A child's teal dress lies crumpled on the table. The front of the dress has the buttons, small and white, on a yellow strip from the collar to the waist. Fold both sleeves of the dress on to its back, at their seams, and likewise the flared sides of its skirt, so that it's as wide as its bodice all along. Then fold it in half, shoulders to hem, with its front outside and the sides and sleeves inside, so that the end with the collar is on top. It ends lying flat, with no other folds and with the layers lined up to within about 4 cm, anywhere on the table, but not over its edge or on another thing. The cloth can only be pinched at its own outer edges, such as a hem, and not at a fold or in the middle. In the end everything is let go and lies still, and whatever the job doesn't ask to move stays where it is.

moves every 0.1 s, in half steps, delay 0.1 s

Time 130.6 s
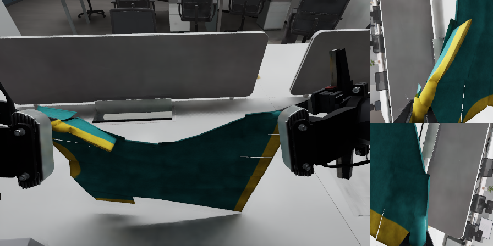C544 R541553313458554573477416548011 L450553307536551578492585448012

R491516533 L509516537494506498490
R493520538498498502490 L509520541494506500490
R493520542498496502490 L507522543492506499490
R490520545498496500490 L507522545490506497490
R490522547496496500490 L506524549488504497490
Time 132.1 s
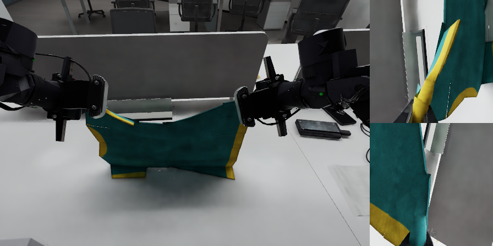C544 R539575350459562566476422558011 L448575344535573559496564423012

R491530565494496502490 L501534562482504497490
R493516540 L503524536488504497490
R493512540 L503520534490504495490
R492514552500496502490 L504520546488504495490
R491528565496496502490 L501534560482504495490
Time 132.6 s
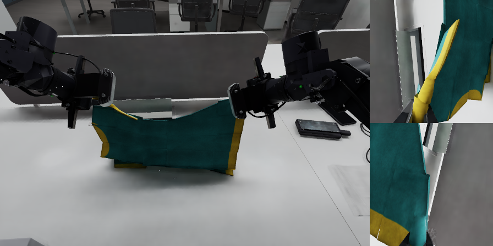C544 R538582363458565563475425561011 L447581357536578552496557418012

R493516542 L503524534486504495490
R493514540498496502490 L504522530490504495490
R492518550498496504490 L505522542492504495490
R493534560496496502490 L502538556490504495490
R493522538 L502528532492504495490
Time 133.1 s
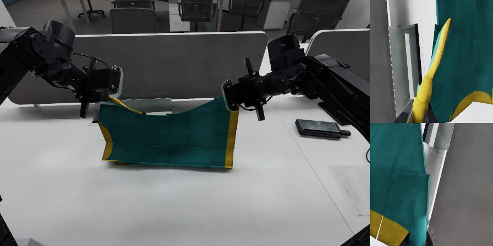C544 R537590376457568560475428564011 L446589370536582544497548412012

R491518535498496502490 L504524530498506494490
R490522545498496504490 L505526542502506494490
R494540556496496504490 L502540556502506494490
R495526534 L503526536502506496490
R493522534498496502490 L503522534506506494490
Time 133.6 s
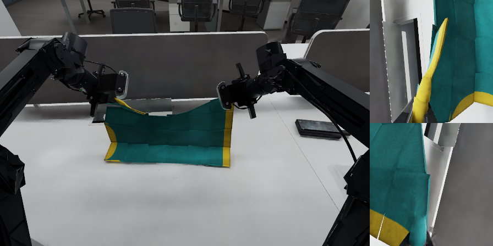C544 R536600387456570556474430567011 L445599381537583541497545411012

R491524543498496504490 L505526544510508495490
R492544554494496504490 L503542558510508495490
R496530532496498502490 L503530536506506496490
R494526530498496502490 L503524534510506495490
R491528539498496504490 L505528542515508493490
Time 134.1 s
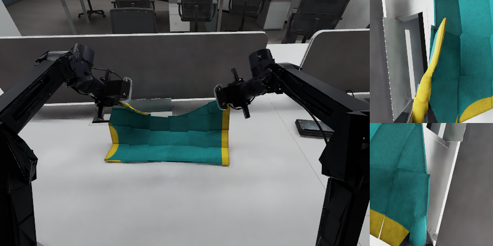C544 R536609397456572553474433569011 L445608391538581544495549413012

R490548549496494504490 L502544554515508493490
R494532528496496504490 L503530534508506495490
R494526528 L504526532510506495490
R491528539500496504490 L505532542514508495490
R490548547496494504490 L502548552516508495490
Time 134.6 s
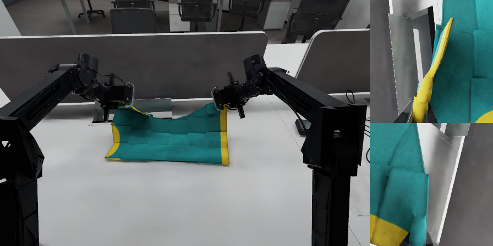C544 R535618407454572551474434570011 L444617400541577550494556418012

R494534528496496504490 L501532534510506497490
R494532524 L504526532510506495490
R491534533504496504490 L505532540512506495490
R491552543 L502548548514506495490
R494534526 L502530532510506497490
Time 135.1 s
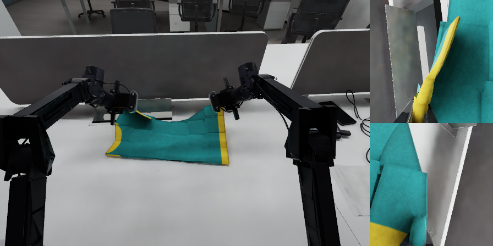C544 R534630416452572550473434570011 L444630410542573554493562422012

R495524516504500500490 L502520524506504498490
R493522515508502501490 L504522522502502498490
R497512486504508498490 L505514492488496499490
R504494450498514496490 L505498458472490500490
R501472430500518496490 L507482438466486499490
